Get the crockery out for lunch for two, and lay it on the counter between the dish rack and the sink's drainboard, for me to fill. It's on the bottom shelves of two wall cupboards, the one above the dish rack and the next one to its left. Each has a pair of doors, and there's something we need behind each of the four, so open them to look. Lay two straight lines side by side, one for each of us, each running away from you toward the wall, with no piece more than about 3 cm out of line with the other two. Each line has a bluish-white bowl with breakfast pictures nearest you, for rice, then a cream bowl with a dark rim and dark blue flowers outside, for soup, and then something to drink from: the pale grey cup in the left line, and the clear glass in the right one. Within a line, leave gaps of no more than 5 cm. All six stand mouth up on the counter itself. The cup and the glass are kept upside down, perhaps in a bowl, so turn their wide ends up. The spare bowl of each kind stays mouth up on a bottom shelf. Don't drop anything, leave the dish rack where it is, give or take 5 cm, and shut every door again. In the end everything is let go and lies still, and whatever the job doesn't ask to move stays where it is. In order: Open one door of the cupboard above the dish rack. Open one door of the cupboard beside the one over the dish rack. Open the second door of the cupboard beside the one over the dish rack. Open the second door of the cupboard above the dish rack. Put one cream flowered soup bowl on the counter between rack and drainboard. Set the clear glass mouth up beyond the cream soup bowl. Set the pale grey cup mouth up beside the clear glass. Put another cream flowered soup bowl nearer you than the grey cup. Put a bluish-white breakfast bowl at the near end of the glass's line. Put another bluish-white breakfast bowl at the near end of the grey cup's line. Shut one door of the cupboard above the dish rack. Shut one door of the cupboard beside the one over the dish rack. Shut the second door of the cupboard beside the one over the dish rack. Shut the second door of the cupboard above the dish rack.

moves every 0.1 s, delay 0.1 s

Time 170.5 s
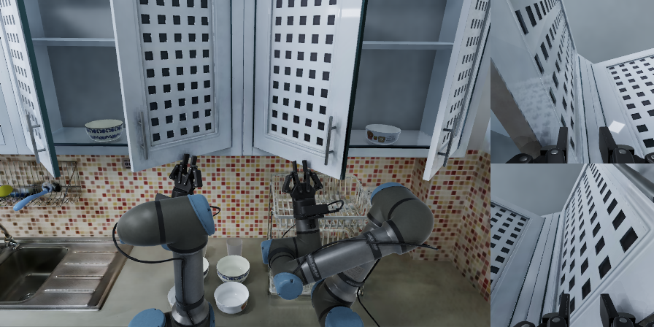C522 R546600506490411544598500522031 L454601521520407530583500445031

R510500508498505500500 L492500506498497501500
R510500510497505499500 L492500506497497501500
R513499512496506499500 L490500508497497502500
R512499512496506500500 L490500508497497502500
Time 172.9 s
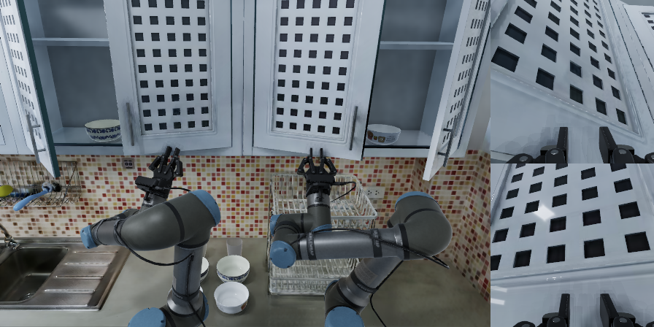C522 R565600535506436577600500492031 L436601540527424559591500459031

R505500516493501501500 L495500511495499502500
R504500516493501501500 L495499511495500503500
R504501516494501500500 L496500511496500502500
R503500514494501501500 L495500510496500502500
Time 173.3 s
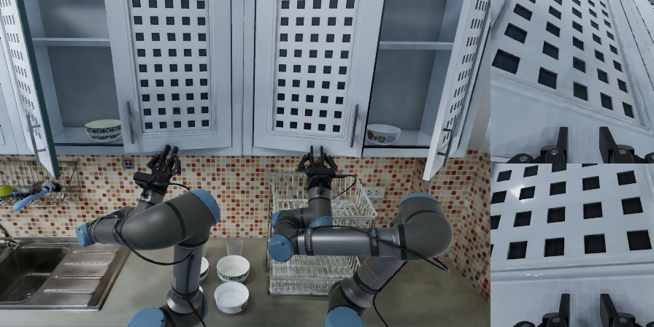C522 R566600541508443582600500491031 L434601544528428564591500460031

R502500513495500501500 L496500510496500502500
R502500511495500501500 L496500508496500502500
R502501510496500500500 L497500508497500501500
R502500508496500500500 L497500506498500501500
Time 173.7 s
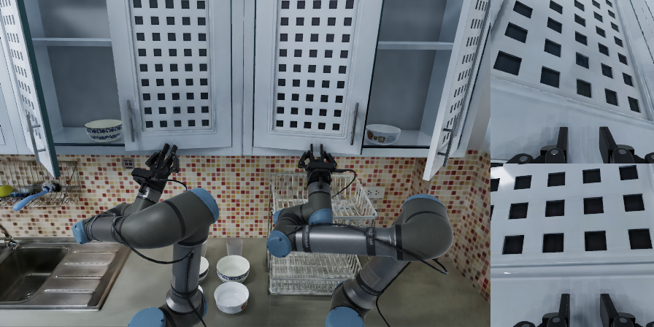C522 R567600546508449585600500490031 L432601547530432567591500459031

R502500508497500501500 L498499506498500501500
R501500508497500501500 L499500505
R501500508497501501500 L499500506498500501500
R501500507497500500500 L499500505
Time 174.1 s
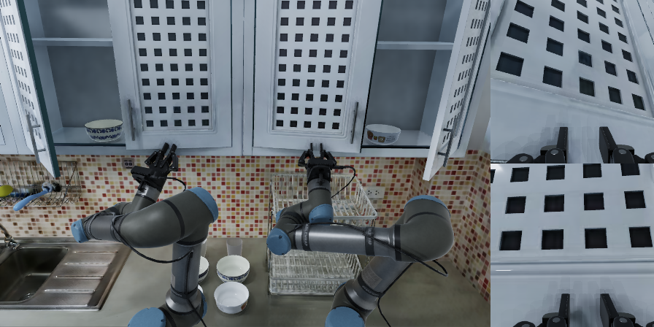C522 R568601548509452587600500490031 L431601549530434569591500460031

R500500506497500500500 L498500505498500501500
R500500505 L498500504
R500500504498500500500 L499500503498500501500
R501500504 L500500503
